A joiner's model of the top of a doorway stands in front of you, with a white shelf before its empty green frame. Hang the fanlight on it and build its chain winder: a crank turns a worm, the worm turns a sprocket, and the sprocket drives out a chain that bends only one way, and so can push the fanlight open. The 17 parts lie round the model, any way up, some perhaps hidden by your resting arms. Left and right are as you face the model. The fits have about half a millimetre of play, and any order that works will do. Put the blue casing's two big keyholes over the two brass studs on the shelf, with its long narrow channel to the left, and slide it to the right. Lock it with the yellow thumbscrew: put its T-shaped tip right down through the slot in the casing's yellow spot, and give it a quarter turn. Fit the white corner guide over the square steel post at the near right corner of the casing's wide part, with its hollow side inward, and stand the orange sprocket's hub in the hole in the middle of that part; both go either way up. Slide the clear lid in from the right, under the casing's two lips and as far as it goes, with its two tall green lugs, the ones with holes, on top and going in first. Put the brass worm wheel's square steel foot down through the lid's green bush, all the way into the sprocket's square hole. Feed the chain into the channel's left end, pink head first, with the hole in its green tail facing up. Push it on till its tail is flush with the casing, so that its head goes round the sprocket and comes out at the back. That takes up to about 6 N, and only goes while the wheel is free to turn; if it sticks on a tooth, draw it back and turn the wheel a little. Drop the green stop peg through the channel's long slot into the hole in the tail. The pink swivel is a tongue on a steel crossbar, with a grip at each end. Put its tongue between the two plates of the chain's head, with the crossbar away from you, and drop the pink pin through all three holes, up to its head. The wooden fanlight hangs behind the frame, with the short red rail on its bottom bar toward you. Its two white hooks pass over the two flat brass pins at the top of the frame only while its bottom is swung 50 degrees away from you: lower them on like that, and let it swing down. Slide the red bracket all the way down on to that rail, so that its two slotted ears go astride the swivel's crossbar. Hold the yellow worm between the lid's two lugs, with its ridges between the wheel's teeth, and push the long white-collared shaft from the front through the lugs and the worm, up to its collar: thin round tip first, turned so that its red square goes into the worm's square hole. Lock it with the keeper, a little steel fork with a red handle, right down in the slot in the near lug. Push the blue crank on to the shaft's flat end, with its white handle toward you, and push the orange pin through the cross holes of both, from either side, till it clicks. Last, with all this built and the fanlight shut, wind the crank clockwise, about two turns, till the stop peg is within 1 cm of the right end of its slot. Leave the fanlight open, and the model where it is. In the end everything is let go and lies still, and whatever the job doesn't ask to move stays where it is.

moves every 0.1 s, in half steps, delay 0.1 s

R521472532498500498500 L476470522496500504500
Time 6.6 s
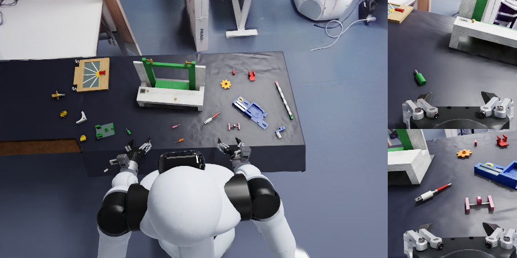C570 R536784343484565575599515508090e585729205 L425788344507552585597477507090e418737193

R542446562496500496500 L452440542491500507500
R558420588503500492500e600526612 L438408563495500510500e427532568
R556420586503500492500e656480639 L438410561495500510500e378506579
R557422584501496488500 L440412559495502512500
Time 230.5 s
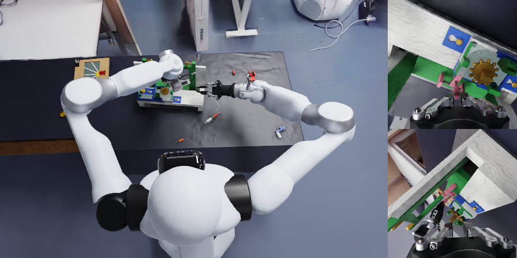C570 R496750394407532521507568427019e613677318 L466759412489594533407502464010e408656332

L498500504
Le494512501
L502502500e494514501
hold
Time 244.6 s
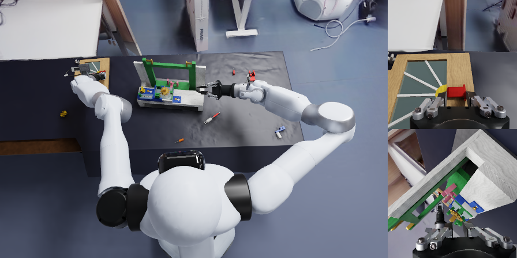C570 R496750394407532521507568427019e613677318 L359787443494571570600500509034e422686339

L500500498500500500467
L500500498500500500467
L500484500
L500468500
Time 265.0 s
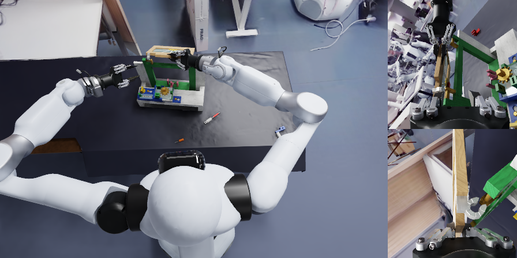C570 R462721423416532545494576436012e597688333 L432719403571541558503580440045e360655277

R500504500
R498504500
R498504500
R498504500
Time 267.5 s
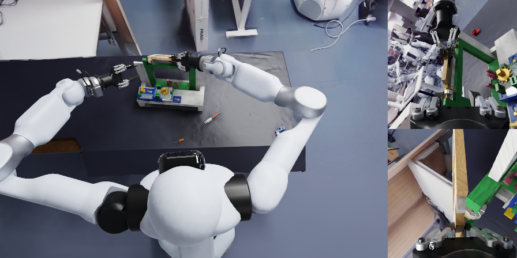C570 R462728423416538538493563423012e594682336 L432719403571541558503580440045e360655277

R500506502468500501490
R500506500468500503490
R500506500467500507490
R500506500467500507490
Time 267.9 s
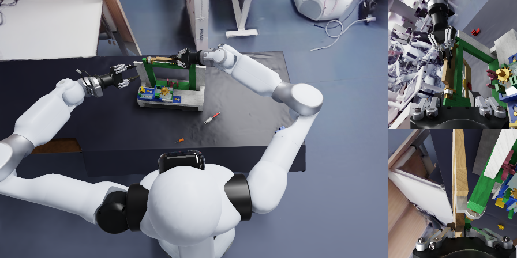C570 R462729423415544528492542410012e591681338 L432719403571541558503580440045e360655277

R500506500468500501490
R500508498468498497490
R500508498468498499490
R500506498467500507490
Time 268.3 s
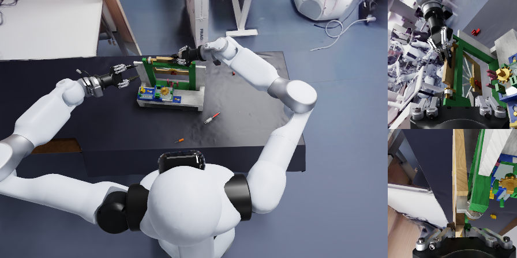C570 R462730423414548517492520402012e587681341 L432719403571541558503580440045e360655277

R500506498469500511490
R500504498481500508490
R500504500494500501490
R500504500
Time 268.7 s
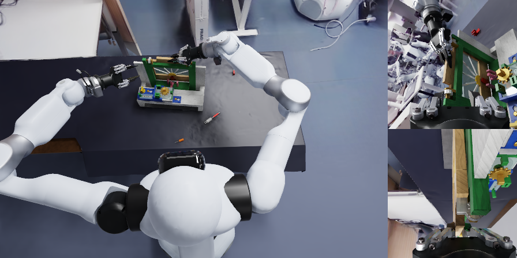C570 R462730423411545509492503400012e583683343 L432719403571541558503580440045e360655277

R500504498
R500504498
R500504498
R500504498
R500504498
R500504498
R500504498
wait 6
R500502498500500500514
R500502498500500500514
R500500500500500502512
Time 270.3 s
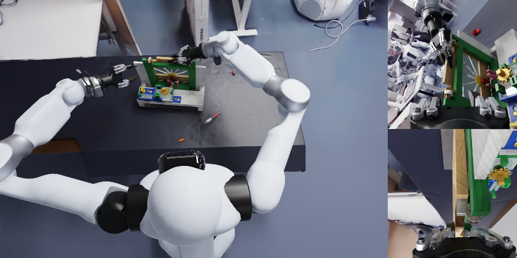C570 R462731422412546508492503400018e583683343 L432719403571541558503580440045e360655277

R500492504
R500492504
R500494502
R500496502
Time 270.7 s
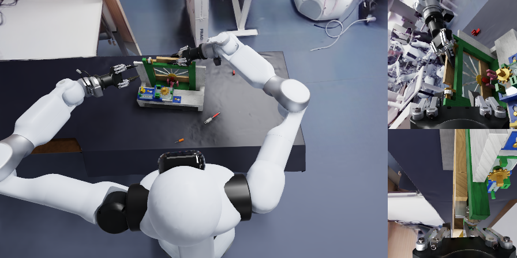C570 R462731422411546508492503400025e583683342 L432719403571541558503580440045e360655277

R526484498
R553470495498502500500
R548472498
R528482497488512499500
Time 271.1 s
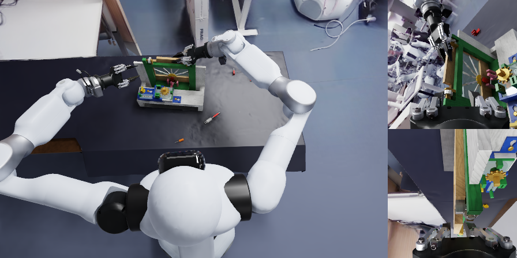C570 R469728422411546509491502400025e587682340 L432719403571541558503580440045e360655277

R523494494474520498500
R526492496472524499500
R524490498472524499500
R525492494472524499500
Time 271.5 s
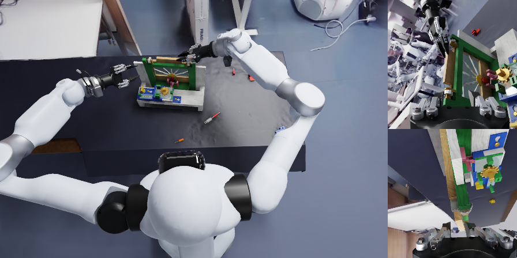C570 R475726423414548514475485404025e593681337 L432719403571541558503580440045e360655277

R524492496474524500500
R526494496474524500500
R526496496472526501500
R528496497472526501500e520478484
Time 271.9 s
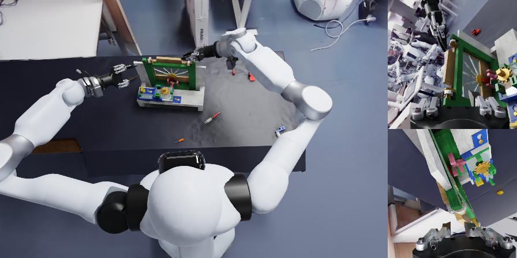C570 R481725423417552521458466416025e597680334 L432719403571541558503580440045e360655277

R531498495474524502500e520468484
R534500497476526500500
R536502497474528502500
R533500495474526502500
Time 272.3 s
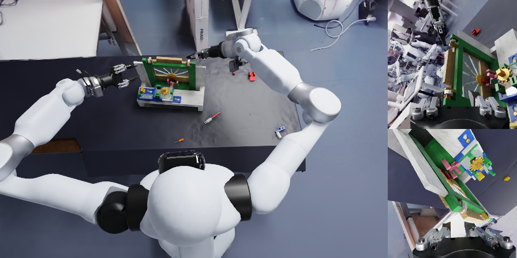C570 R488725423421555527443450435025e602676330 L432719403571541558503580440045e360655277

R532500497476526502500e516466483
R532498497476526504505e516460481
R538504500476528502505
R540506500478530504506
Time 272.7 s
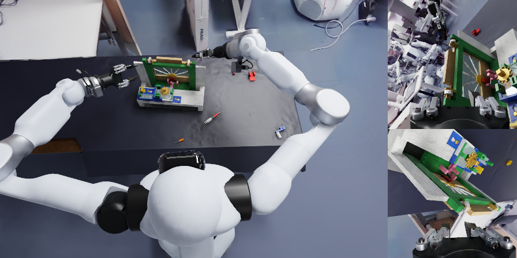C570 R496725423425559531434438458028e605672327 L432719403571541558503580440045e360655277

R536504497477528506500
R537504495477528506500e516480479
R536504497477530506500e514478481
R540506498478530504500
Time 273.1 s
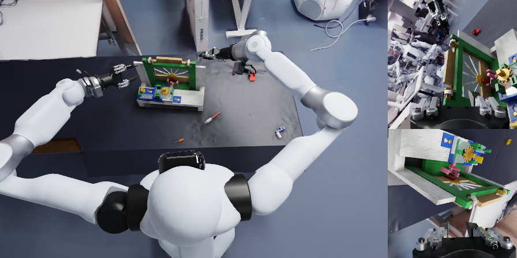C570 R505726424431562538430429489032e609670322 L432719403571541558503580440045e360655277

R540508498479530506500
R538508498479530508505
R538510498479530508505
R538508500479530508505
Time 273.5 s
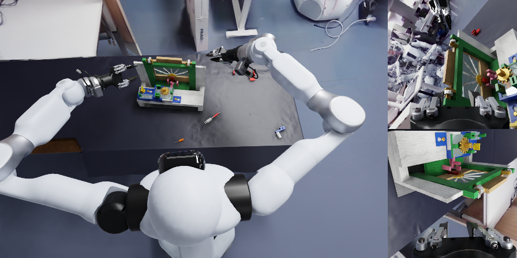C570 R513727424436564542434426513035e612669319 L432719403571541558503580440045e360655277

R538510498481530508500
R540512498481530508500
R539514496481530510500
R538514500483532510500
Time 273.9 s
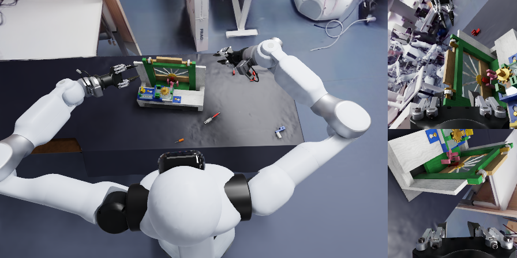C570 R521729424442567547445425538038e615669315 L432719403571541558503580440045e360655277

R540516498481532510500
R539518496481530510505
R540518498485532511505e514520481
R538520498485532513505e514522481
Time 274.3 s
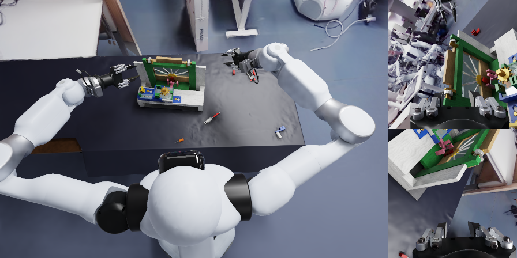C570 R532733424450569553466429561042e618671310 L432719403571541558503580440045e360655277

R535520495483530514500
R536520499485532513500
R538522500487532513500
R536524497487532515500
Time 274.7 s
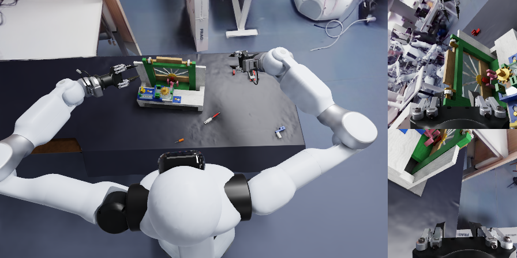C570 R539736424455570556487433573044e620673307 L432719403571541558503580440045e360655277

R538526498487532515500
R536526497487532513500
R538528500489532513500
R534528499491532515500
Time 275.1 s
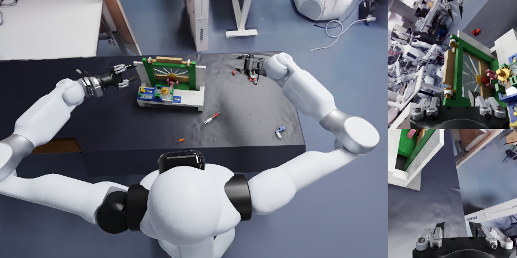C570 R548742424463571560516441579044e623676303 L432719403571541558503580440045e360655277

R536534497488534517500
R534534497488532517500
R536534497491532515500
R536536497491534515500
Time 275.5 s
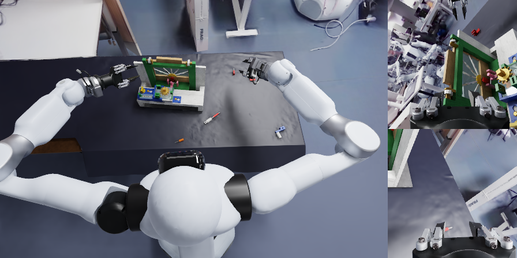C570 R555748424468571562539450577044e624678301 L432719403571541558503580440045e360655277

R532540497490532517500
R532540499492532517500
R536542499492534517500
R534544497492534517500
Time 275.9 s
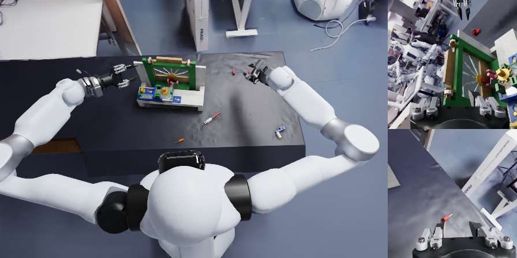C570 R562755424475571565563461567044e625681299 L432719403571541558503580440045e360655277

R534546499494532518500
R534550499494532518500
R534550499494534518500
R528548499496530518500
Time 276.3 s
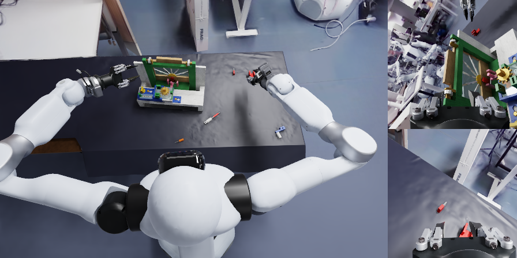C570 R569764424482571568582473550044e625684298 L432719403571541558503580440045e360655277

R522542500499524516500
R518536500497520512500
R512526501499516508500
R506520503499512508500
